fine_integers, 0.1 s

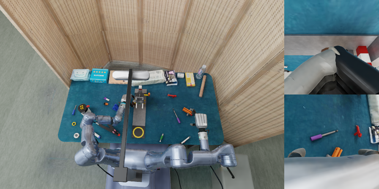R 325 -404 194, 45 40 -80, 87 0 49, 96, tips -13 75 142, -19 157 146, -29 85 92, -45 83 82, -60 78 70. L 481 50 64, 0 -62 -79, 100 1 0, 44, tips -1 89 122, 15 125 145, 19 65 66, 34 65 59, 50 71 53. Camera -83 -48 1322, 46 2 -89, 5 -100 0
32523,-40448,19425,19418,21768,9716,9600,-1310,7523,14242,-1949,15734,14583,-2946,8481,9196,-4501,8280,8206,-6006,7812,7030,48063,5042,6368,18321,18422,-6325,4434,-144,8873,12195,1547,12493,14526,1864,6514,6610,3379,6538,5912,4991,7126,5318

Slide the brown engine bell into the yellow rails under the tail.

32523,-40448,19426,19418,21768,9716,9600,-1310,7523,14242,-1949,15734,14583,-2946,8481,9196,-4501,8280,8206,-6006,7812,7031,47914,4635,6353,18341,18392,-6434,0,-143,8855,12219,1549,12480,14523,1864,6514,6609,3379,6538,5912,4990,7126,5315
